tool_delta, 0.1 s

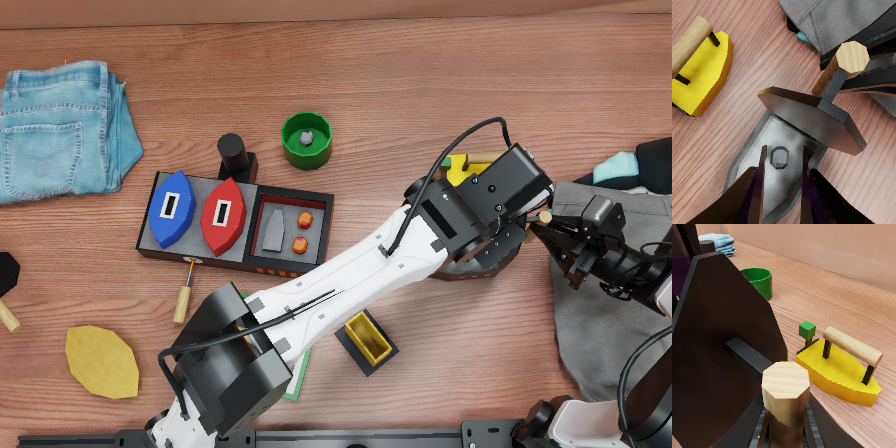R 292 759 278, -75 23 62, 64 -1 77, 17. L 212 727 267, 43 85 31, 60 -2 -80, 27. Camera 893, 0 94 34, 100 0 0

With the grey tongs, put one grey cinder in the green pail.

R500500500500500500483 L491496517501496499499
